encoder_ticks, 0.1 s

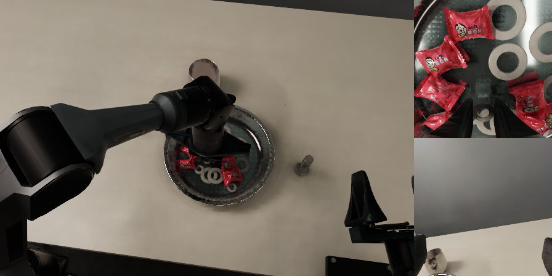R joints 11 1 -1 18 5 1, 180 -257 249, 98 20 4, 21 -93 -31, 100. L joints -39 119 -80 -1 56 -38, 274 16 34, 0 0 -100, -11 -99 0, 18. Camera -13 -19 741, 42 6 -91, 13 -99 0
2171,2055,2037,2251,2101,2061,100,1608,3404,1139,2033,2685,1612,18

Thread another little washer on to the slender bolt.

2171,2055,2037,2251,2101,2061,100,1607,3401,1135,2034,2690,1611,12
